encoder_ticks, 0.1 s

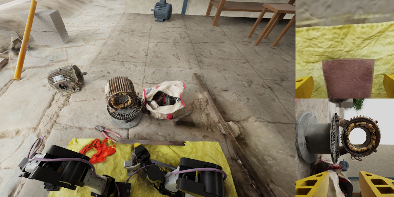R joints 76 91 9 81 42 -90, 182 82 149, 82 57 -1, 0 2 100, 36. L joints 82 96 55 -49 0 -10, 37 468 23, 0 0 -100, 100 4 0, 80. Camera -69 17 828, 66 3 -75, 7 -100 2
2918,3088,2155,2973,2520,1019,36,2984,3144,2674,1492,2049,1932,80

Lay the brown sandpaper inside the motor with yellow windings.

2918,3088,2155,2973,2520,1019,36,2983,3153,2655,1519,2049,1935,80
